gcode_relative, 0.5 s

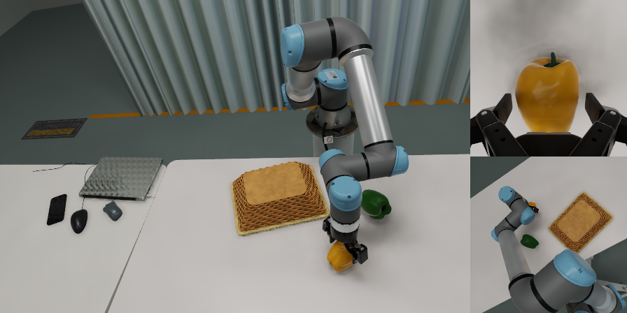R 578 357 45, 0 0 -100, 28 96 0, 89. Camera 1063 597 1039, -44 -56 -70, -63 75 -20

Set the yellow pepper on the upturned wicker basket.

G91 G1 X0.4 Y0.2 Z-9.1 A0.0 B0.0 C0.0 S44.9
